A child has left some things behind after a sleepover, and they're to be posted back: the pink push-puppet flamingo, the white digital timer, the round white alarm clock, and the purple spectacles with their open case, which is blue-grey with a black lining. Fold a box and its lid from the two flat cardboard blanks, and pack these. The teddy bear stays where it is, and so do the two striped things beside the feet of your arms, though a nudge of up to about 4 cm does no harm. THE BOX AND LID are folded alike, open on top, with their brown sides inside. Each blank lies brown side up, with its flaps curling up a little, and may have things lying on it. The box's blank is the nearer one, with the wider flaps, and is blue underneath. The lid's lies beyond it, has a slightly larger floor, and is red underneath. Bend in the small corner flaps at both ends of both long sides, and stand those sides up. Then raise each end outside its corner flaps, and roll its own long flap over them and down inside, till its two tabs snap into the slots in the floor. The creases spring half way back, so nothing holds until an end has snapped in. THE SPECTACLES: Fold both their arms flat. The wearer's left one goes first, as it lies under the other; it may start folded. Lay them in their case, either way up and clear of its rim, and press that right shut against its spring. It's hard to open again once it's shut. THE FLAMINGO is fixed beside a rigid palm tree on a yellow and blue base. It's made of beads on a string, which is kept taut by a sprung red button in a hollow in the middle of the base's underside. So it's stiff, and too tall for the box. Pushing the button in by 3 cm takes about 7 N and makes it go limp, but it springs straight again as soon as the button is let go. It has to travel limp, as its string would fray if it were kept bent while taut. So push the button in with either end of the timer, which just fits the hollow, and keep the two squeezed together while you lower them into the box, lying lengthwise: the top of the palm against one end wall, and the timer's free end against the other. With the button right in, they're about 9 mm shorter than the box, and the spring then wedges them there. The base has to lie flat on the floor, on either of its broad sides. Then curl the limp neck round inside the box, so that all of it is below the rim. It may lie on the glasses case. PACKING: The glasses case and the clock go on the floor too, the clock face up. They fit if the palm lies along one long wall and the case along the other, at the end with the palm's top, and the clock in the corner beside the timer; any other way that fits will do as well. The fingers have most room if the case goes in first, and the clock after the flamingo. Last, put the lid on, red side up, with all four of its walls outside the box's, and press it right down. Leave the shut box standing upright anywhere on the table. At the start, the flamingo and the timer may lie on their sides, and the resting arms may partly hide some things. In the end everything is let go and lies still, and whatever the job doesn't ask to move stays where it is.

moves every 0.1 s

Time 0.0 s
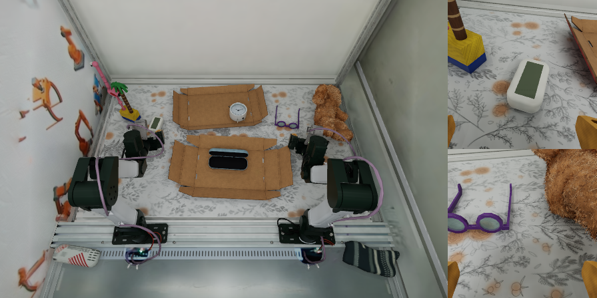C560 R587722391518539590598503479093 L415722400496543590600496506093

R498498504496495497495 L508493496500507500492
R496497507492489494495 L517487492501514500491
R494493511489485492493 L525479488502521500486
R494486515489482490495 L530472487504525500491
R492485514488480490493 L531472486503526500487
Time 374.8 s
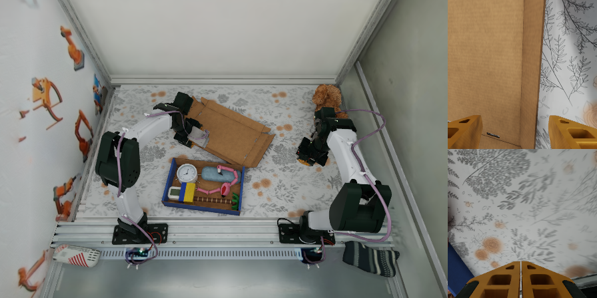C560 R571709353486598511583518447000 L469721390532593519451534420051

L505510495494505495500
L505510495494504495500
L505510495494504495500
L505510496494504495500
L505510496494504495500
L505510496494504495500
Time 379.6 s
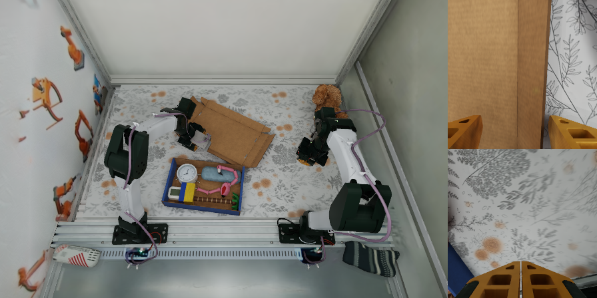C560 R571709353486598511583518447000 L471733393535593514449532420050

L502509495498501497500
L502507496498501498500
L502504499
L502503500
L501502500
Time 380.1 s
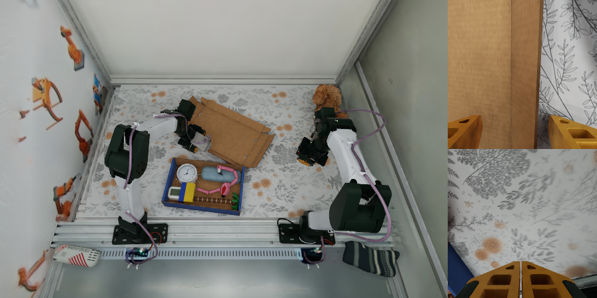C560 R571709353486598511583518447000 L471735392536592513449531420050

hold
hold
L501501500500501500485
L501501500500501500485
L500500500500501500475
L501500501500500500482
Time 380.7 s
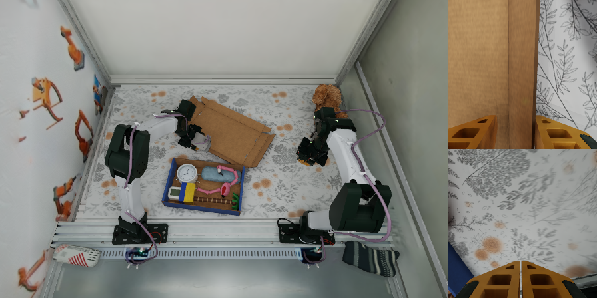C560 R571709353486598511583518447000 L471735392537592512449531420023

L501500501500500500473
L501500501500500500482
L500500501500500500493
L495506492496499503500
L495506492496499503500
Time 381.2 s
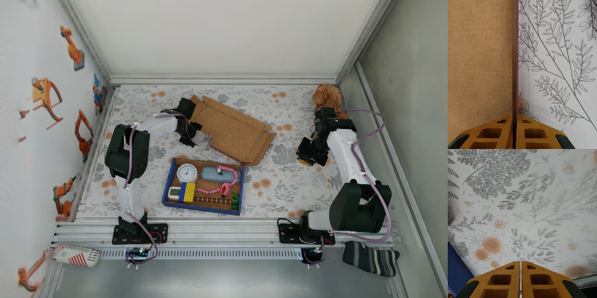C560 R571709353486598511583518447000 L473734394540590516449536422002

L495506492496499503500
L495506492496499503499
L495506492496499503499
L495506492496499503499
L496506492496499503499
L496506492496499503499
L495506492496499503499
L496506492496499503499
L496506492496499503499
L496506492496499503499
L496506492496499503499
L496506492496499503499
L496506493496499503499
L495505493496499503499
R487505497 L504504492492499505499
R473510493500499500500 L512503491487499507499
R466513491 L516502491484498509499
R463513491501500499500 L523501490483498509499
R464513494503502499500 L527501489483498509499
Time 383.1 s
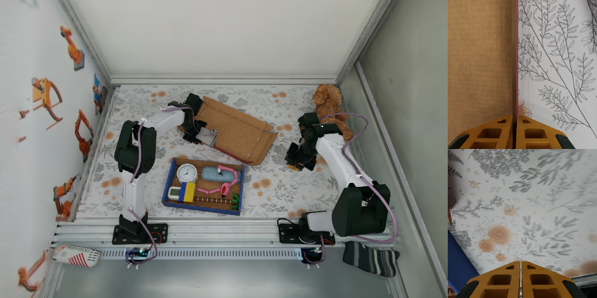C560 R560713349484598508585518451000 L477733394532595504448521417002

R467512495503503499500 L525500489484499508499
R471512497503504499500 L523500486486499507499
R475510499503505499500 L519501485488499506499
R478509499503504499500 L517501485490499505499
R481508500503504499500 L516501486491500504499
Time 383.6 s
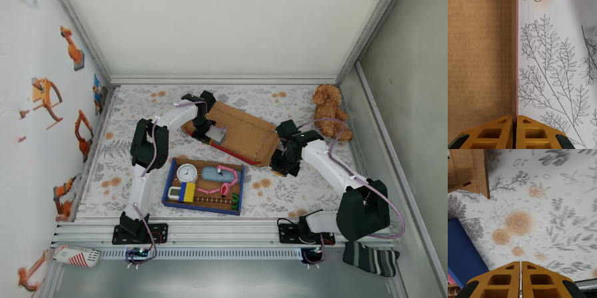C560 R547718346483598508586519452000 L483733392524597491449505414002

R485507501503503499500 L514501488492500504499
R491505502502503498500 L512501490494500502499
R497504502502503498500 L513501490494500502499
R501504503501503498500 L514501490494501502499
R501504502501502498500 L516500490494501503499
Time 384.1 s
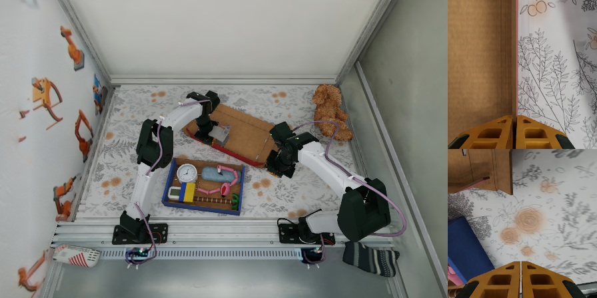C560 R544718346483598510585520451000 L485733390520597485450497413002

R501503502 L517500490494501502499
R502503501 L518501490494501502499
R502503501 L518500490494501502499
R502503501 L515500492495501501499
R502503501 L513500493497501500499
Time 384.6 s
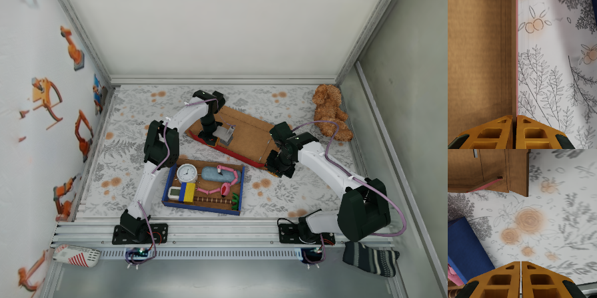C560 R544718346483598510584520450000 L488733389516596479451490413002

R502503501 L510500494
R501503501 L510500495
R500503501 L510500495
R500502500 L510500495
L510500495
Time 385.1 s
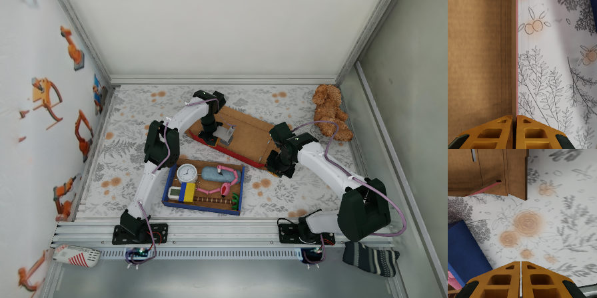C560 R544719346484598511584519450000 L488733389516596479451489413002

L510500495
L510500495
L509500496
L507500498
L505500500
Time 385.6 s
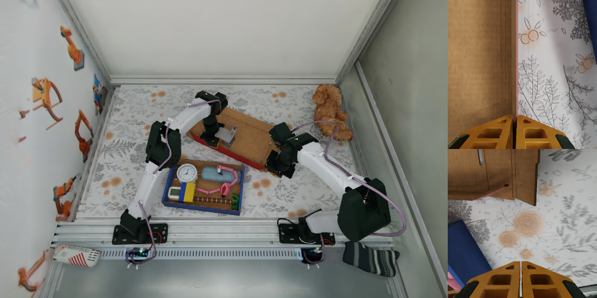C560 R544719346485598511584519450000 L490733387516596478450488414002

L503500501
L503500501
L503500501
L503500501
L503500501
L503500501
L503500501
L503500501
L503500501
L503500501
L503500501
L503500501
L503500502
L503500501
R490510506 L503500501
R480520511500499500500 L503500501
R472527516 L503500501
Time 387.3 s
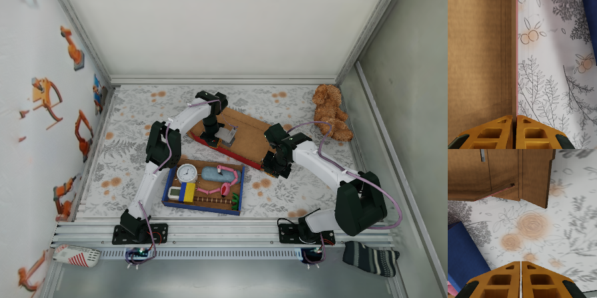C560 R541723347486599508586516451000 L490733387515596478450488414002

R479533513 L503500501
R487536510504501502500 L503500501
R494539506504502502500 L503500502
R497529510504502502500 L503500501
R498517516505502502500 L503500501
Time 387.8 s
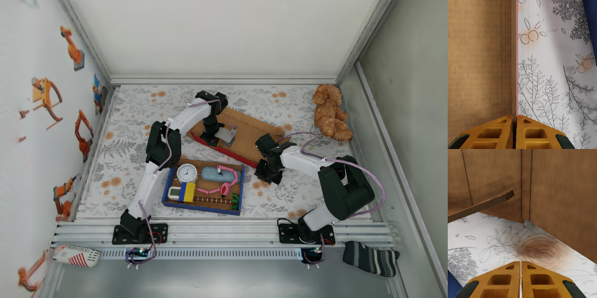C560 R538739347487599507586515451000 L490733387515596478450488414002

R500505524505501503500 L503500501
R504501525504500502500 L503500501
R508499526 L503500501
R507495529503499502500 L503501501
R504492530503498501500 L503500501
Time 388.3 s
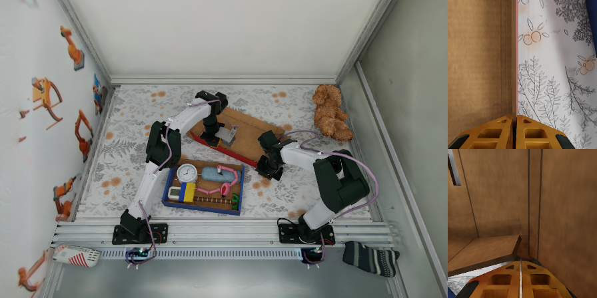C560 R540741353486599508584516449000 L490733387516596478452488413002

R503490533503498501500
R501487535504498501500 L501500499500503499499
R502485533504498501500 L500500499500503499499
R501463528505499501500 L500500498500504499499
R499442524506499502500 L500501498500504499499
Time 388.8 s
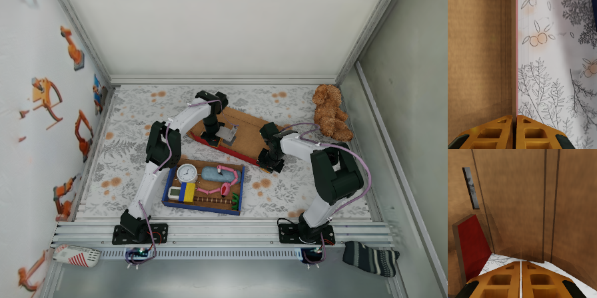C560 R541737360488599506585514449000 L490733388517596479454489412002

R502447526509491503500 L499501497500505499499
R507461523510483504500 L500501497500505499499
R517480514507478502500 L500501498500504499499
R518489512506475501500 L500501498500504499499
R514489515507472502500 L500501498500504499499
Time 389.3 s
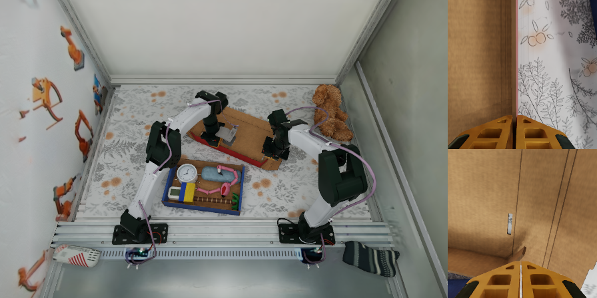C560 R546729370485598515592519466000 L490733388517596479453489412002

R511489517508471503500 L500501498500504499499
R510489520509470503500 L500501498500504499499
R510490522509470503500 L500500498500504499499
R510492522509470503500
R510492523510470504500
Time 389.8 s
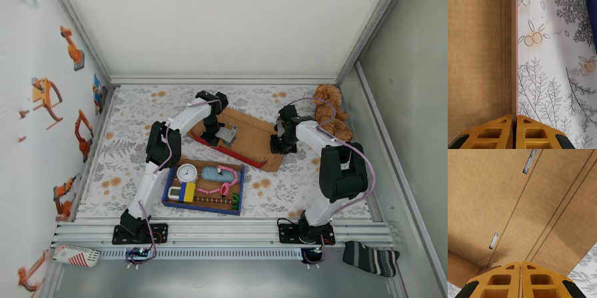C560 R553728375480597516598520498000 L490733387516596478451489413002

R510491523510470504500
R509491525511469505500
R509490526511469505500
R509490525511469505500
R509490523511470505500
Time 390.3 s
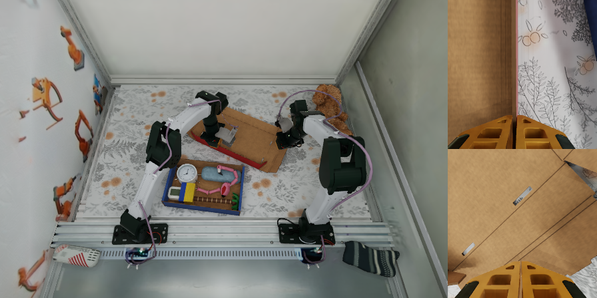C560 R559728383474595518593520531000 L490733387516596478450488414002

R509491521511470505500
R509491520510470505500
R509491520510470505500
R509491519509469505500
R509491517509469505500
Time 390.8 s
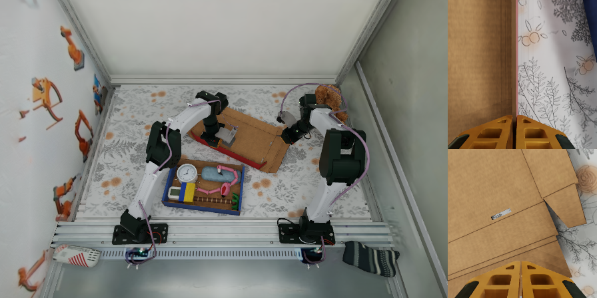C560 R564728392467593519577515561000 L490733387516596478450488414002

R509492515508470505500
R510492514508470506500
R510492513508470506500
R510492513507470506500
R509492512507471506500
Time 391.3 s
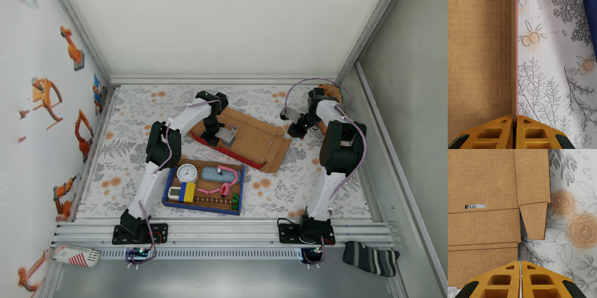C560 R570728401462591516553507585000 L490733387516596478450488414002

R508493511507471506500
R508493509506471507500
R509493508506471507500
R503504504504478507500
R497512497501486507500
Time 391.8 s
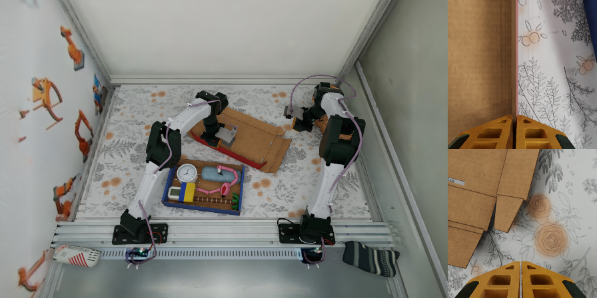C560 R575729407458590512525499597000 L490733387516596478450488414002

R492517493499492507500
R492512494498495507500
R492513496499497507500
R492512499500498506500
R492513499500498506500
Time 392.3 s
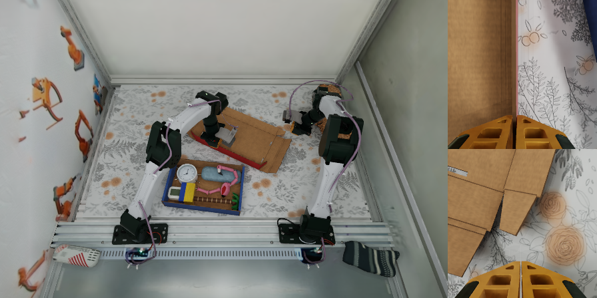C560 R574734406457590509522500598000 L490733387516596478450488414002

R493512500500498506500
R494511500500499506500
R493511500500499506500
R493510499500499506500
R492509500499499506500
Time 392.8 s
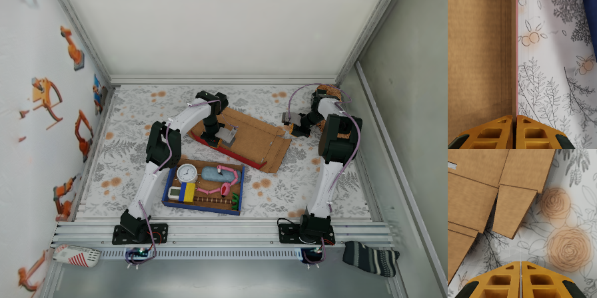C560 R575738406457590510521500598000 L490733387516596478450488414002

R492507499499499506500
R492504499499499506500
R492502498499498506500
R492501498499498506500
R492501498499499506500
R492501498499499506500
R492501498499499506500
R492501497499498506500
R492501497499498506500
R492501497499498507500
R492501497499499507500
R492501497499499507500
R492501497499499506500
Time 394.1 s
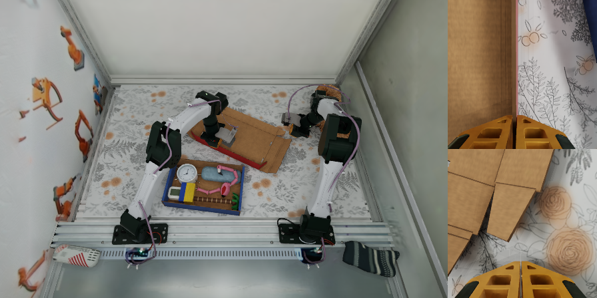C560 R574739407457590510521499598000 L490733387516596478450488414002

R492501497499499506500
R492500497499499506500
R492500497499498506500
R493500497499498506500
R492500497499499506500
R492500497499499506500
R492500497499499506500
R492499497499498506500
R492499497499498506500
R494500497498499506500
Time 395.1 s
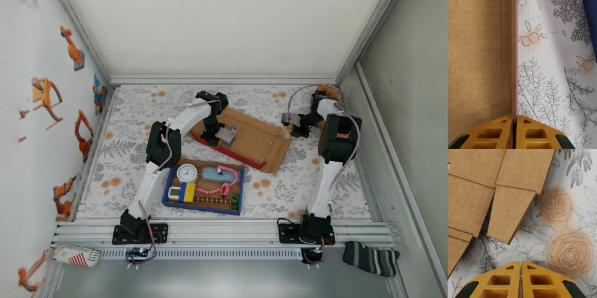C560 R574739407456589510521499598000 L490733387516596478450488414002

R494500497498499505500
R494500497498499505500
R495499497499499504500
R495499497499499504500
R495499497499499504500
R483494499499499504500
R472489502499499504500
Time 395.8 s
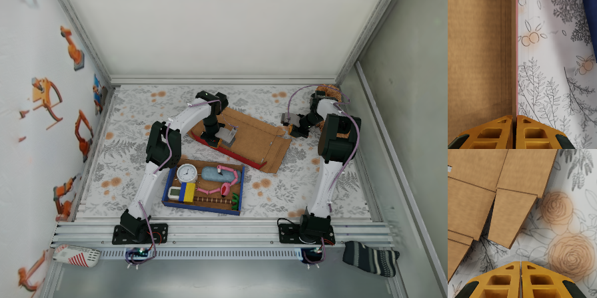C560 R572739407455589510521500598000 L490733387516596478450488414002

R464485500499499504500
R462480499499500504500
R467478499500502504500
R471476500501502503500
R494467501502503503500
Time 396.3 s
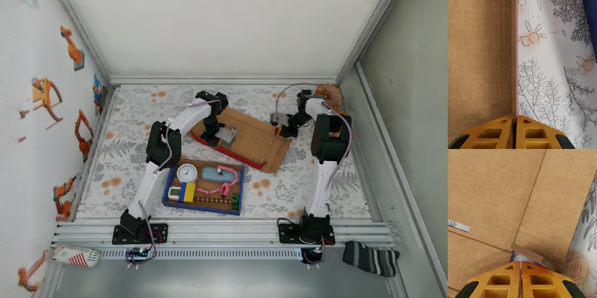C560 R561739406454589505519504598000 L490733387516596478450488414002

R512458501503502503500
R526449501503502503500
R533442502504501503500
R540453493504497502540
R539469481503493502540
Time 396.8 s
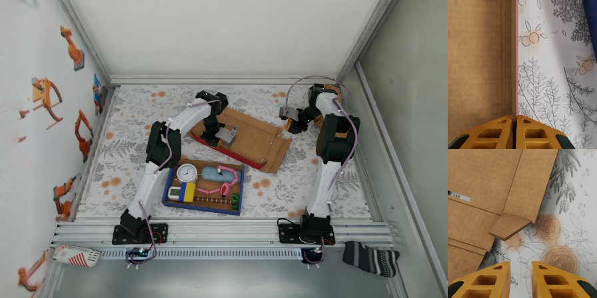C560 R571731407454588508520502598027 L490733387516596478450488414002

R528479476501491502540
R515492482502492506540
R504500488502494509540
R499505491502496512525
R499502496502498510509
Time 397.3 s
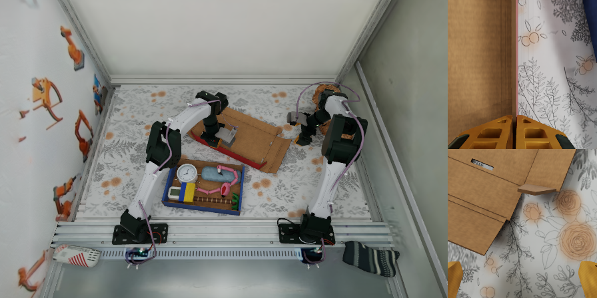C560 R576732402448586505513503599089 L490733387516596478450488414002

R500505499502499509500
R500509500502500509500
R500513499501500509500
R501513499500501508500
R501510501501501507500
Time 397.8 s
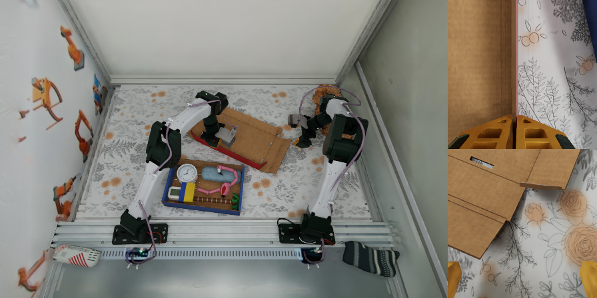C560 R576736402443582506512502599091 L490733387516596478450488414002

R501508501501500507500
R501508500501500507500
R502508499500501507500
R502505499500501506500
R502502499500501505500
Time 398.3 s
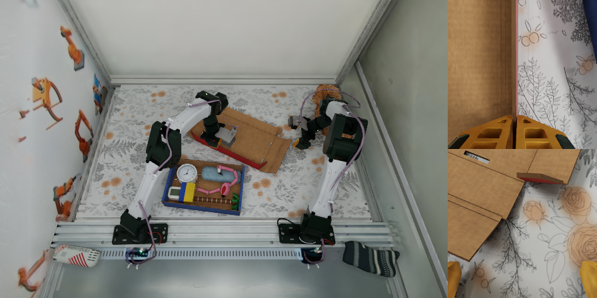C560 R576739402440580506512501599091 L490733387516596478450488414002

R501500499500501504500
R501500498500501504500
R501500498499501504500
R501500498499501504500
R501499498499501503500
R502499498499501503500
R502499498499501503500
R502499498499501503500
R502499498499501503500
R502499498499501503500
